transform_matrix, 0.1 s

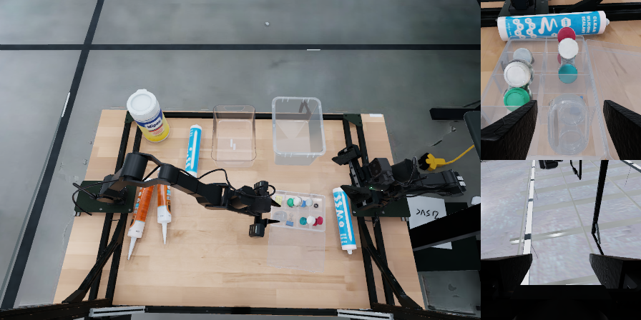R -13 -258 326, -5 85 53, -99 -13 10, 80. L -70 -114 81, -10 -89 -45, -99 11 0, 50. Camera -289 9 1040, 40 0 -92, 1 -100 0
right matrix: -0.154 -0.987 -0.053 -0.013 0.517 -0.126 0.847 -0.258 -0.842 0.103 0.529 0.326; gripper: 0.080
left matrix: -0.045 -0.994 -0.099 -0.070 -0.450 0.108 -0.886 -0.114 0.892 0.005 -0.452 0.081; gripper: 0.050

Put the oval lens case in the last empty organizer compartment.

right matrix: -0.155 -0.987 -0.053 -0.013 0.517 -0.126 0.846 -0.258 -0.842 0.104 0.530 0.326
left matrix: -0.044 -0.994 -0.098 -0.068 -0.452 0.107 -0.886 -0.098 0.891 0.005 -0.454 0.117; gripper: 0.080
